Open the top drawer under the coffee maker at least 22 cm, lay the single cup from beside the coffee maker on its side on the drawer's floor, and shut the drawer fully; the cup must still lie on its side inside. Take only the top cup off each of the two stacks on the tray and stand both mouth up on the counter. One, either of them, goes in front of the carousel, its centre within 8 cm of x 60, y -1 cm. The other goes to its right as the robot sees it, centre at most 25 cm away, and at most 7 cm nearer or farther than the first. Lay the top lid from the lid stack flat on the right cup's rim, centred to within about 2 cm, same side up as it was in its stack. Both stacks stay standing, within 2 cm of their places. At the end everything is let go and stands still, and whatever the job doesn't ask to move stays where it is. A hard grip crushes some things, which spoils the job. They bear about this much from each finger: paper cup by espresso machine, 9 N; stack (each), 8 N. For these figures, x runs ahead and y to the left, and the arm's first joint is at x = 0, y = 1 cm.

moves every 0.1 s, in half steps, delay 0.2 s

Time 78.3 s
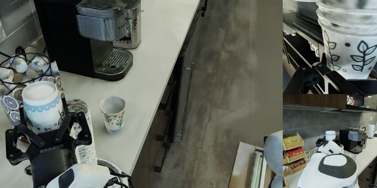C541 R453593348465479592407500465074e592611266

R504520499
R504520499
R504526499
R504530499
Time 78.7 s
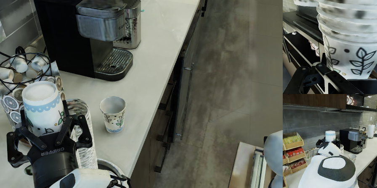C541 R454594348466478591406499465074e592611266

R504532499e506490501
R500500500500500500500
hold
hold
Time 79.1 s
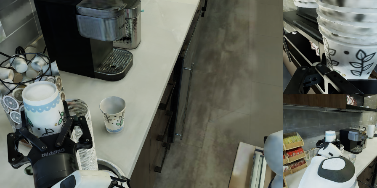C541 R454594348466477591406499465074e592611266

hold
hold
Re500502500
Re500504500
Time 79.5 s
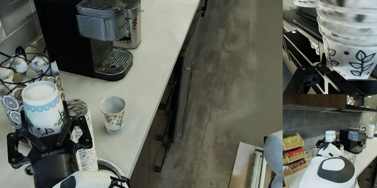C541 R454594348466477591406499465074e592611266

hold
hold
hold
R502486500
R502470500
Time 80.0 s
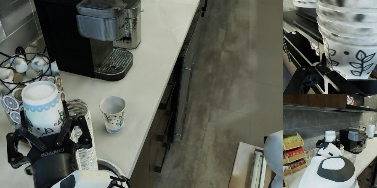C541 R453594348466477591406499465074e592610267

R500436500
R500408500
R498376502
R495358503
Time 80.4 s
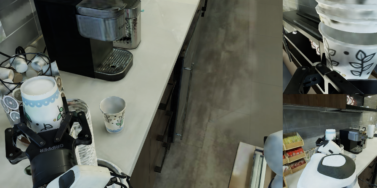C541 R454590348466477591406498465074e592609267

R493394505
R491438504
R491478504
R492494500505500497500
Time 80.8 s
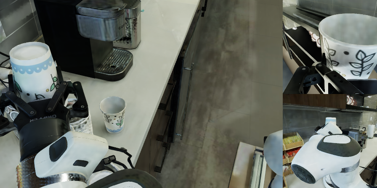C541 R455572348467478592406497465074e592604268

R496498499507500497500
R496500499
hold
hold
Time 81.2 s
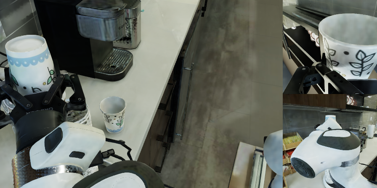C541 R454570349467478592406499465074e591601269

hold
hold
hold
hold
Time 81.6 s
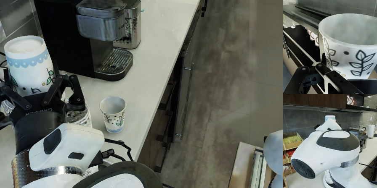C541 R453570348466478591406500465074e591601269

hold
R518498501485496503500
R536496505469490504500
R552498506452486507500
R562506508440484505500
R565518513433482501500
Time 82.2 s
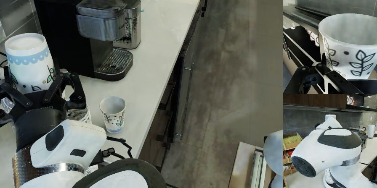C541 R455568348466480592407496464074e593600270

R560528514429480497500
R556538517428478494500
R552546514430478495500
R550554514430478495500
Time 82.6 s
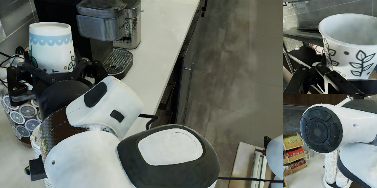C541 R464564349459500591410480460074e605589274

R547558509432478495500
R546564507432478495500
R544568502434478495500
R543574500434478493500
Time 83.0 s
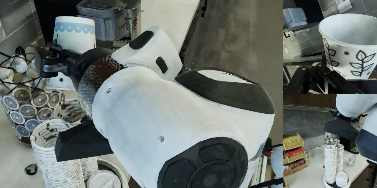C541 R473564351451525583415466460074e619577283

R541578498436478494500
R542580496436478494500
R540582495438478494500
R540582493438478496500
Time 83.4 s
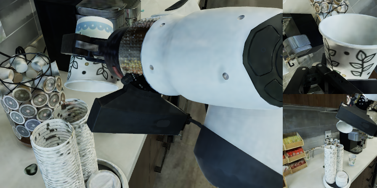C541 R480567352443546568420452465074e630570294

R540582493438478496500
R537586499440480496500
R536588503440480496500
R532592512439482498500
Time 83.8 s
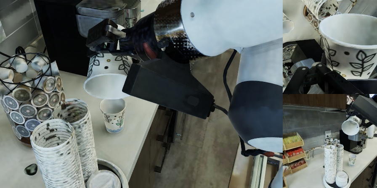C541 R486573354437561548424441474074e640566305

R529594520439484500500
R527598530439486500500
R524602535439488500500
R519604540443492501500
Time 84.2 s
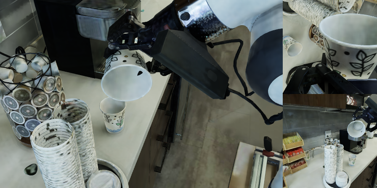C541 R491579359432569525427433488074e647564316

R512602543445494502500
R504590529455494499500
R500588531458494498500
R495588534460496498500
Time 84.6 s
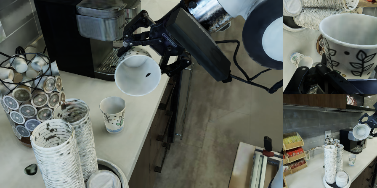C541 R496589370429571506430429506074e650563325

R493588537460496498500
R490590543460498498500
R487590544460498498500
R485588548462500499500
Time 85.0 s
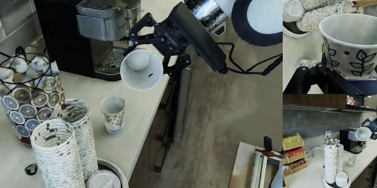C541 R497596380428569495432430520074e650561332

R482576529470498498500
R480574529470498496500
R477572532468500498500
R478574542466500497500
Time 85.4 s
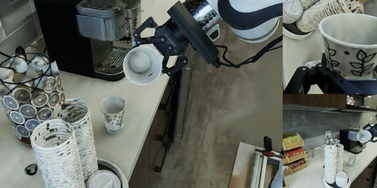C541 R498604391426566487434433534074e647558339

R475564534472498497500
R474566538472498497500
R472566537468498496500
R473570544466500497500
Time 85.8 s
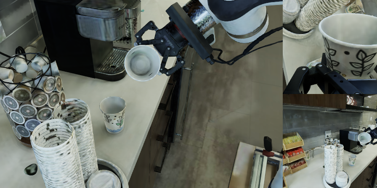C541 R498611401424563482437437545074e642555346

R475562532470496496500
R475562534470496496500
R473562535468496498500
R471566543464498497500
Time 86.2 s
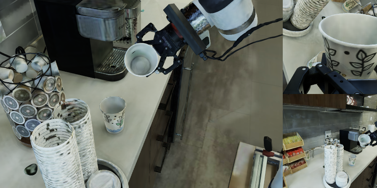C541 R498618412422559478440442555074e636552353

R474558532470496496500
R472560537472496497500
R470560539470498498500
R468564549467498500500
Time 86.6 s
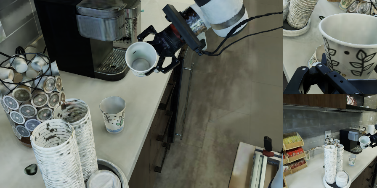C541 R498625421421555473443450565074e626550359

R470558539474498497500
R469562543474498495500
R465564544474498495500
R465570552470500496500
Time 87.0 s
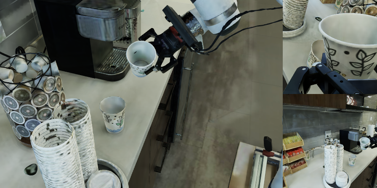C541 R498631431418548468447459574074e612548364

R467568543479498494500
R466586540477498492500
R463598534473498493500
R465606534466500495500
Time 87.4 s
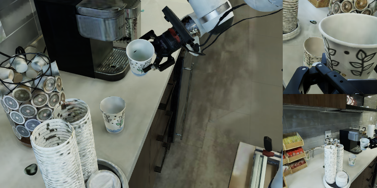C541 R496635440416541465451468581074e588550366

R472590519473498495500
R471596511470500496500
R467594502466500497500
R464598499461504501500
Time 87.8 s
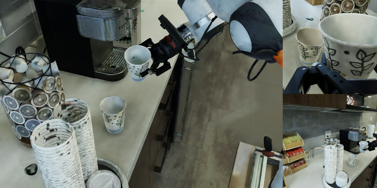C541 R495647447415539464453477585074e569558372

R469582494465502501500
R472584488469500500500e441568544
R472580484473498501500e446564538
R473576483478498500500
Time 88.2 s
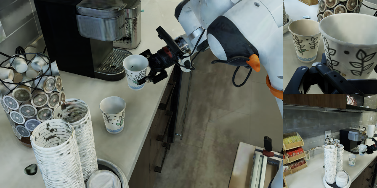C541 R493658450414534463456487589074e561566379

R475572483478498500500
R477564481480498500500
R479552482481498502500
R479544480484496501500
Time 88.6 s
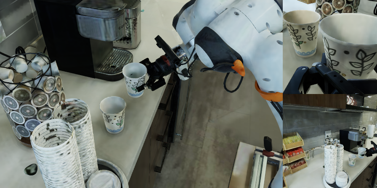C541 R492667451413532462458492590074e556572383

R482538478485496501500
R482534476487496502500
R483532474487496502500
R483532474487496504500
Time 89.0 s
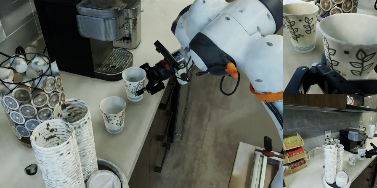C541 R491673451413531462458495591074e553576385

R483532474489496504500
R485528475489496504500
R485522475489496504500
R485518473491496504500
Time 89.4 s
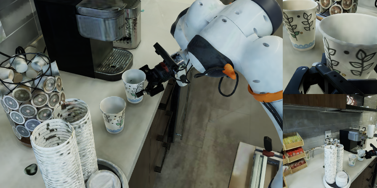C541 R491675452413531462458496591074e553578386

R485516473491496504500
R485514473491496504500
R485514473491494504500
R488516477491496502500
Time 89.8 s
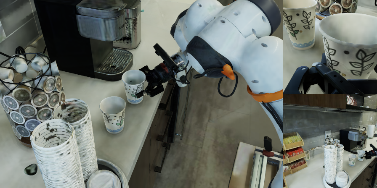C541 R491676451413531461458496591074e552578387

R493514484494498501500
R497506493
hold
hold
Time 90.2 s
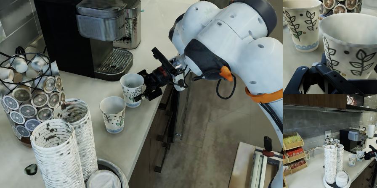C541 R489677448413528459457499590074e551580387

hold
R502500500500500498514
R502500502500500498514
R528492514500500498512
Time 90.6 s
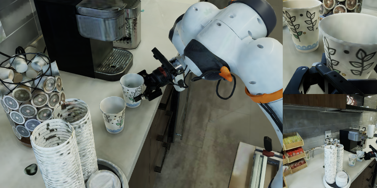C541 R489677448413528459457499590075e551580387

R554484527
R579474536
R570474530
R575458525508490500500
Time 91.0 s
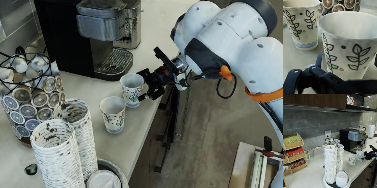C541 R492677450413528460458499591088e552580388

R576444519518482501500
R562428504530472502500
R546416493538468503500
R530410479544464504500e535440466
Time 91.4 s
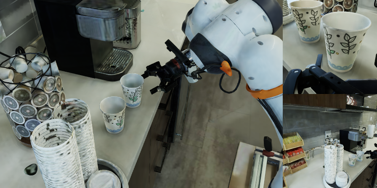C541 R504672456414530458455496589088e556579391

R521410467546462505500e537432454
R513418454546462505500
R508426447548464505500
R502442435550464504500
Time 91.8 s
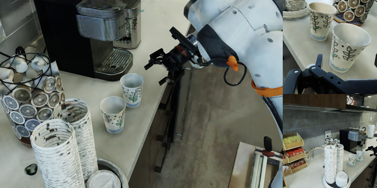C541 R509661455422537450441479578088e559574389

R498454424550466506500
R494466405548466505500
R492476393548466507500
R495484409535476507500
